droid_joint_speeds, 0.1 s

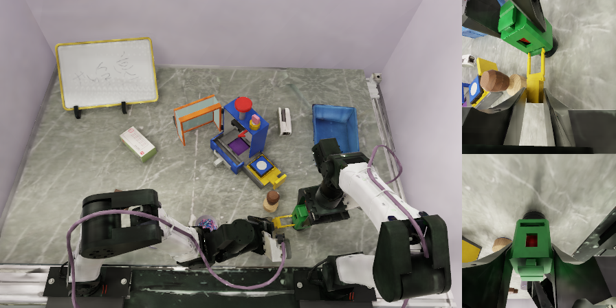R joints 9 74 43 -60 1 87, 171 -244 60, -2 -2 -100, -98 -21 2, 46. L joints -80 114 44 48 -15 33, 146 -150 44, 41 -84 -35, -80 -15 -57, 24. Camera -175 -14 938, 52 -3 -86, 1 -100 4

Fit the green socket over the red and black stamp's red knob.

[0.00, 0.00, 0.00, 0.00, 0.00, 0.00, 0.64, 0.01, 0.01, 0.01, 0.02, 0.04, 0.01, 0.91]
